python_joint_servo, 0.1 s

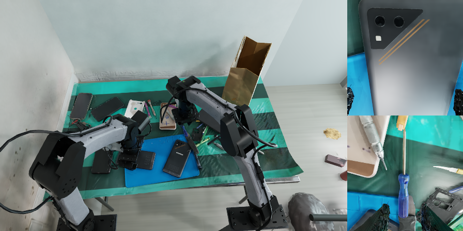R joints 32 134 119 -75 1 17, 384 -73 57, 0 -1 -100, 24 -97 1, 32. L joints -33 102 65 -54 0 -111, 248 148 25, -4 2 -100, 98 -21 -5, 94. Camera -109 5 864, 56 -3 -83, -6 -100 0
right.servo_j([0.552, 2.333, 2.069, -1.312, 0.009, 0.305])
right.gripper.move(0.032)
left.servo_j([-0.577, 1.789, 1.127, -0.947, 0.004, -1.943])
left.gripper.move(0.094)

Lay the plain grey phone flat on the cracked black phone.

right.gripper.move(0.031)
left.servo_j([-0.581, 1.803, 1.150, -0.932, -0.002, -1.947])
